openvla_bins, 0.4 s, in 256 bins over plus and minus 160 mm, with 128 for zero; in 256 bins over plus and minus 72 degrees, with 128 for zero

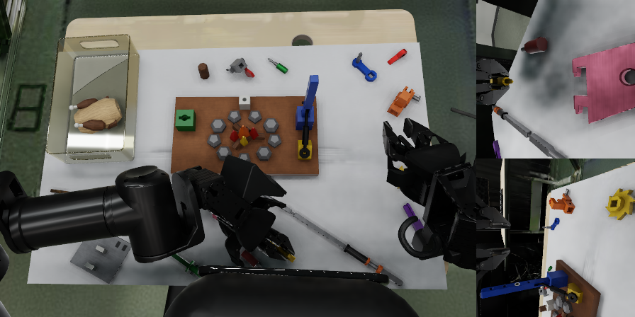R 256 -45 663, -16 -65 74, -98 21 -2, 25. L 80 168 756, 63 58 51, 59 -79 18, 10. Camera 821, -6 -29 -96

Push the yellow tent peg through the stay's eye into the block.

88 132 107 151 110 83 62 114 74 76 133 151 107 0
